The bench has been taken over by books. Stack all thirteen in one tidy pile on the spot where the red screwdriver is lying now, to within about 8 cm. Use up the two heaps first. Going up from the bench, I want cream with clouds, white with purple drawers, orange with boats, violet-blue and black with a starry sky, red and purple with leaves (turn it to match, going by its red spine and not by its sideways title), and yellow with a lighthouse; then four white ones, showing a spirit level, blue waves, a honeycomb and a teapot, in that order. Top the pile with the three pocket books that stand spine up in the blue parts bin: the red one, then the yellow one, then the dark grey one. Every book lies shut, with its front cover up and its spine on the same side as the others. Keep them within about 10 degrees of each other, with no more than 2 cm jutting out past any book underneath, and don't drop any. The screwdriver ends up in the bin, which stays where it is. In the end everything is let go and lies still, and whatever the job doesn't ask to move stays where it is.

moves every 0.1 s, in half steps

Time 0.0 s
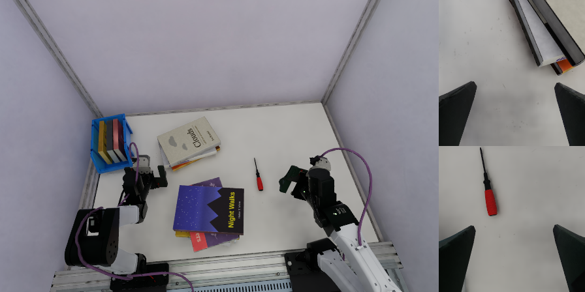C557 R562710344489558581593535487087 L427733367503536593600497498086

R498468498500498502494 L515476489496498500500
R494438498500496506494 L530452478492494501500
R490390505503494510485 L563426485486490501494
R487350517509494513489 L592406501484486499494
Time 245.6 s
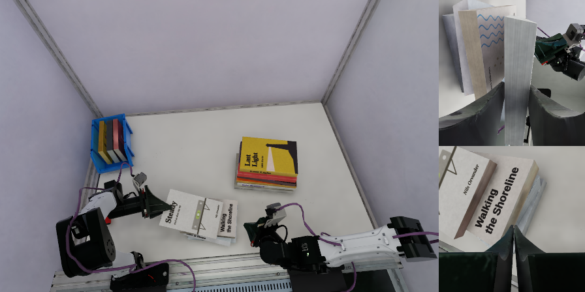C557 R518719310449535578581549531000 L451716322592523531526404494023

L504458496495498486490
L504456496495496484490
L504450498495496484490
L504448498495496484490
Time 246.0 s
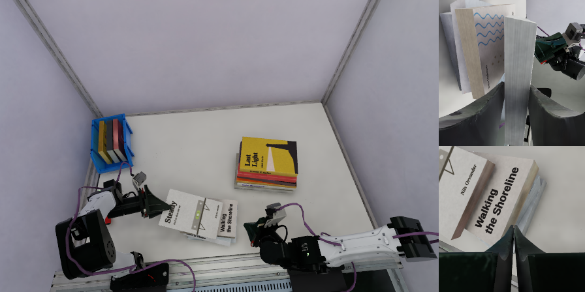C557 R518719310449535578581549531000 L451714321592524531527404494023

L504446500495496484490
L504452498495496484490
L506458498495496484490
L506464498495496484490
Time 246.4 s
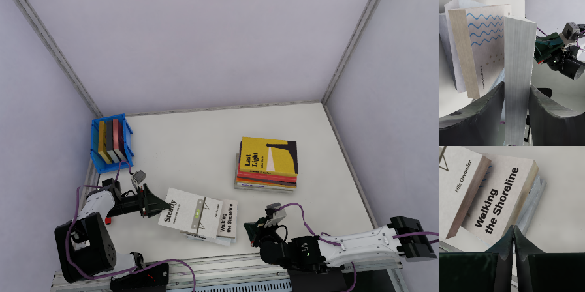C557 R518719310449535578581549531000 L451712321592524531527404493023

L504466500495496484490
L504468500493496483490
L504468500493496483490
L504468500493496483490
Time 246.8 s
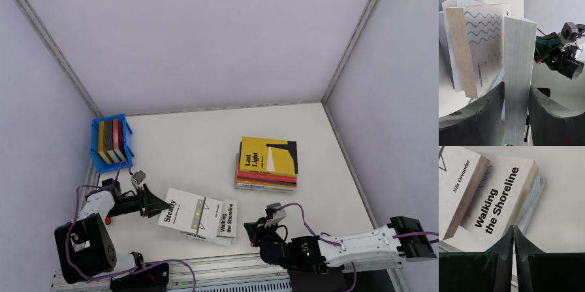C557 R518719310449535578581549531000 L452711321592524531526404495023

L504472502497496486490
L504474502499496486490
L504478504503498488490
L502482504503498490490
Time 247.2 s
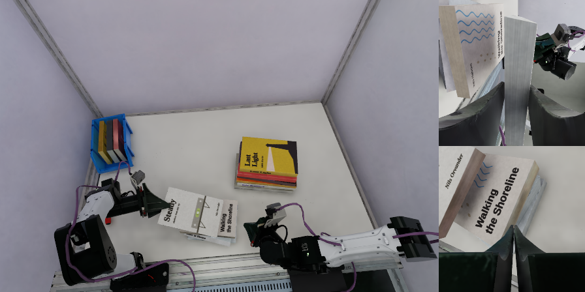C557 R518719310449535578581549531000 L452709321593521531523403497023

L502490504503500492490
L500496502
hold
hold
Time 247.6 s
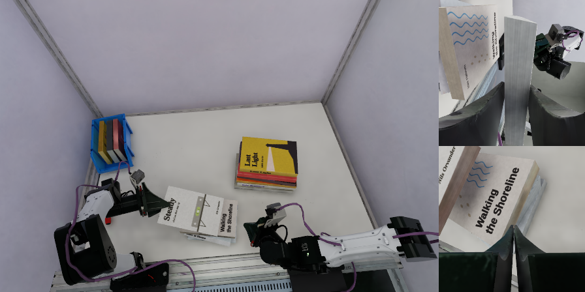C557 R518719310448535578581549531000 L452707321593518532520402497023

L500504502
hold
hold
hold
R522494508498496498500 L513478517506506502490
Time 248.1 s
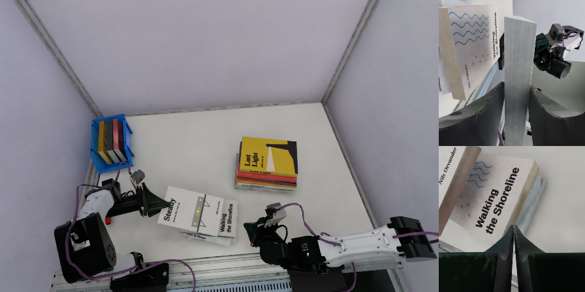C557 R518719310448535578581549531000 L452708321593518532520402497023

R545490515498492494500 L526456530510514507490
R547492515497492492500 L526454532510514507490
R534502506497490488500 L537448539512518507490
R515522491497488480500 L543454543510516507490
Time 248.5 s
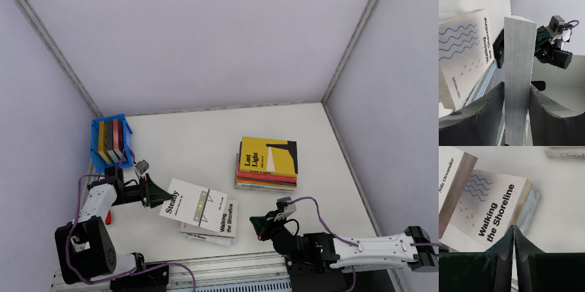C557 R523714314448532579579554530000 L456701326595518525521403491023

R505532486498488478500 L552454554511520509490
R503522490497490486500 L539466545509514509490
R501516490497492490500 L540470551509508509490
R501514490497492490500 L544478555507506509490
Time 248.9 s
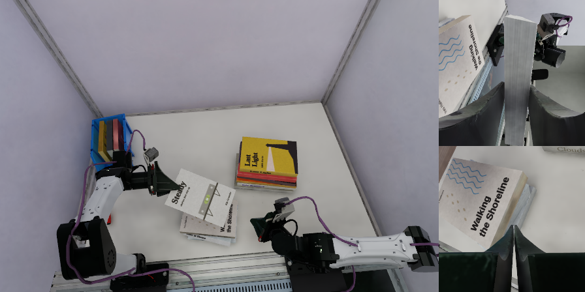C557 R524716313447535577581550532000 L463694332597518516520403487023

R500512494499494492500 L557472564509508509490
R500508496498496494500 L546478557511504511490
L545480565511498511490
L549482568511492511490
